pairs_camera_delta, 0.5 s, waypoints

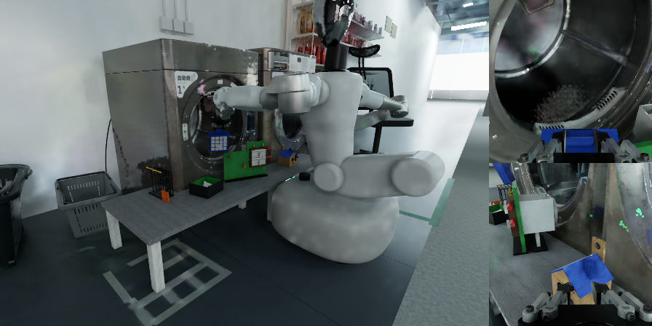R 429 -131 1729, -92 40 -3, -16 -29 94, 29. L -129 -170 1282, -20 27 94, 97 -7 22, 34. Camera 758, 1 -96 -29

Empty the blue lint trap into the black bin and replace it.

R: position x=+0 y=+0 z=+0 rotation rx=+0.1 ry=+0.0 rz=+0.0 grip=+1 | L: position x=-30 y=+43 z=-39 rotation rx=-0.2 ry=-0.7 rz=-0.5 grip=-34
